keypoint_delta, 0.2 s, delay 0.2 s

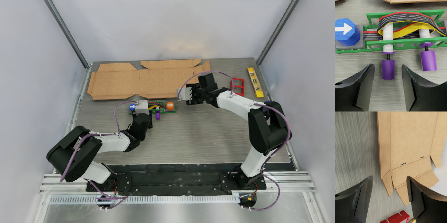R 132 760 553, -44 71 55, -4 -63 78, 54. L -134 808 433, 2 44 90, 100 0 -2, 45. Camera 853, -1 87 50, 100 2 0

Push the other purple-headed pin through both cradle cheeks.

R500500500500497503500503496 L501517501495499500504499500
